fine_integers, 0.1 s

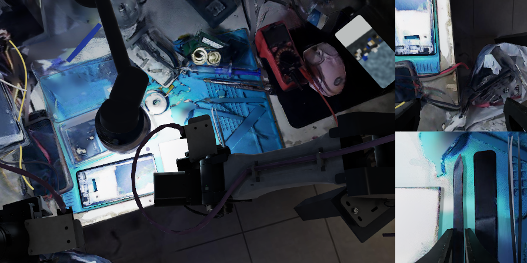R 265 -43 19, 46 -19 -87, -36 -93 1, 10. L 283 261 134, -9 -23 -97, -92 38 -1, 71. Camera 141 52 875, 19 -14 -97, -58 -82 0
26488,-4341,1916,28921,-5335,7636,965,28271,26074,13430,16267,-24435,2106,7089

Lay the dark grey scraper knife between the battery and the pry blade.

26549,-4108,2024,28989,-5377,7636,348,28274,26078,13436,16271,-24443,2109,7034
